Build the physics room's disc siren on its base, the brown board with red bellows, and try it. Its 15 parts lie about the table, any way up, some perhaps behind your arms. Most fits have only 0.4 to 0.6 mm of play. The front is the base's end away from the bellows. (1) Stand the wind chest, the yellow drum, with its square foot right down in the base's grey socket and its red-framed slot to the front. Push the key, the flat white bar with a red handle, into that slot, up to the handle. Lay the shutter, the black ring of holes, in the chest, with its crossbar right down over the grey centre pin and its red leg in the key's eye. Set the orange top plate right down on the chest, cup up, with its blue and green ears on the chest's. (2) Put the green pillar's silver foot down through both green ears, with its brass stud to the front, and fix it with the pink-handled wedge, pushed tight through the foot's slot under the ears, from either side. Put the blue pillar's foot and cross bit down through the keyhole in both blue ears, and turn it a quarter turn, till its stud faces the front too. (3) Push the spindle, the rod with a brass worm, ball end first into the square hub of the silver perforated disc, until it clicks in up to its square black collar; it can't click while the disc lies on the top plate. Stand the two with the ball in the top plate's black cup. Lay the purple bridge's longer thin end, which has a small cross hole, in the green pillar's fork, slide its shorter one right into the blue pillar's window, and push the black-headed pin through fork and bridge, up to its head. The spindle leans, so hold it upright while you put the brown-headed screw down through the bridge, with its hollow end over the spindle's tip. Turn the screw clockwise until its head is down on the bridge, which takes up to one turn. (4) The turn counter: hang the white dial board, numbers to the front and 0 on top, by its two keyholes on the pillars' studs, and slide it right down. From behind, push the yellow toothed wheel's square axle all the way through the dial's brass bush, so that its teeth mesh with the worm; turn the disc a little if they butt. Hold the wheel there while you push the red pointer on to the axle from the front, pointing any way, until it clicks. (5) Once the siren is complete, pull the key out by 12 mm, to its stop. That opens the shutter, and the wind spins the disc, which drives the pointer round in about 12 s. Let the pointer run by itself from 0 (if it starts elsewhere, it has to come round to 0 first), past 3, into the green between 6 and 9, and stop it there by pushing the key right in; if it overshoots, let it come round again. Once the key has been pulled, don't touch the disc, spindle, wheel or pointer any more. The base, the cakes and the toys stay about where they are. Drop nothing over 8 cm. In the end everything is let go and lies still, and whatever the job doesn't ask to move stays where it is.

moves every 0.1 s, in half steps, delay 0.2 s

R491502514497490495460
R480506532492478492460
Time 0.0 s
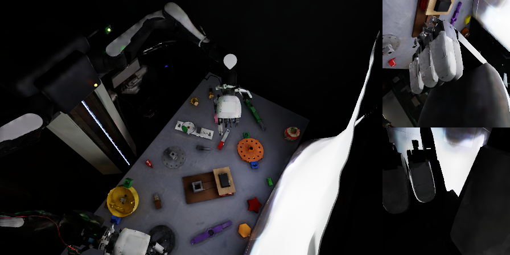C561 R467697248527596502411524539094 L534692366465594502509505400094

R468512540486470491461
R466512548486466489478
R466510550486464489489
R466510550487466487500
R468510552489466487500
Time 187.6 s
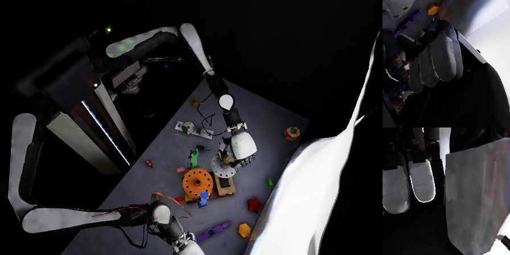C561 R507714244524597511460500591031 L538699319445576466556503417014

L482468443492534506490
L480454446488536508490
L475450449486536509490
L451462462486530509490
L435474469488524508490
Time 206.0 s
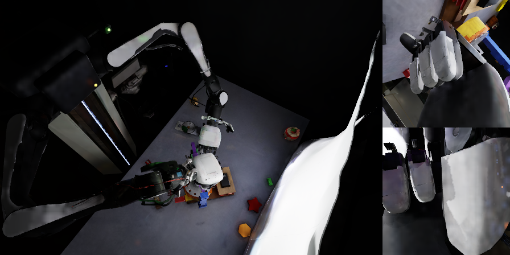C561 R510677304494596526402499480019 L517727353460591505490501400030

R499500504
R498500502
R498504500
R500506500
R500506498
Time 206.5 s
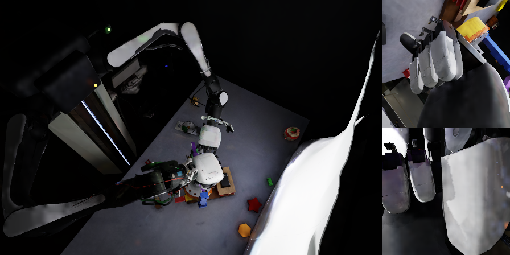C561 R510677304494596526402499480019 L517727353460591505490501400030

hold
hold
hold
R500506500502498500490
R498512500504498499490
R498514498
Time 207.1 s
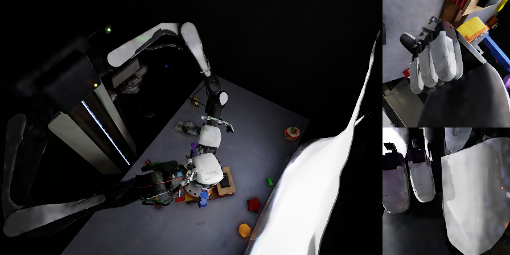C561 R510678305494596526402500479019 L517727353460591505490501400030

R499512496
R500508498
R500504500
hold
hold
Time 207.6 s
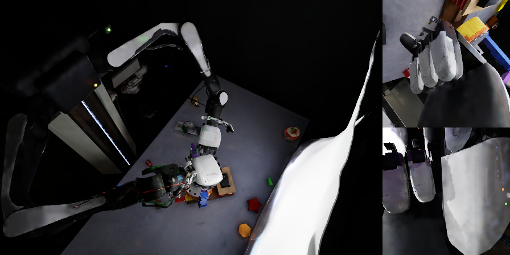C561 R510680304494596527402500479019 L517727353460591505490501400030

hold
R500502500504496501490
R498502498508494502490
R499502494
R502500492
R499500494
R501500494
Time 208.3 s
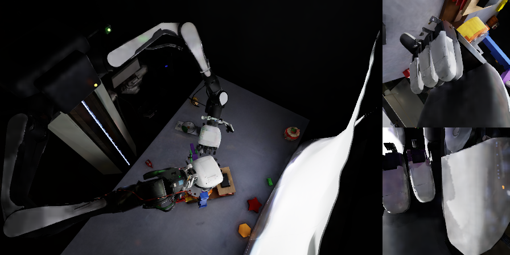C561 R510681304493595530403500477019 L517727353460591505490501400030

R502500492
R502500490
R500500490
R501500488
R503500488
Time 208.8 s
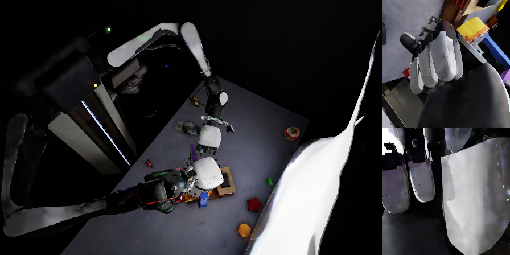C561 R510681303492595531403500476019 L517727353460591505490501400030

R503500488
R502500490
R500500492
R502500490
R502500490
R500500492
